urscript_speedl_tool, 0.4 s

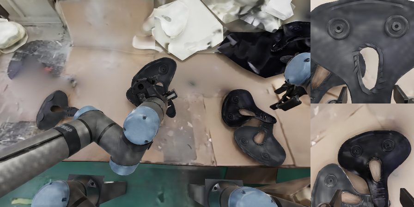R 460 557 285, -21 98 3, 55 9 83, 86. L 12 549 301, 18 74 64, 85 -44 27, 70. Camera 753, -3 89 45, 100 3 0

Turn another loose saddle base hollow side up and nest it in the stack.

speedl(in_tool([-0.014, 0.003, 0.044, -0.04, -0.02, -0.05]), a=5) # right
rq_move(5) # right
speedl(in_tool([-0.033, -0.056, 0.037, 0.45, -0.45, 0.94]), a=5) # left
rq_move(168) # left
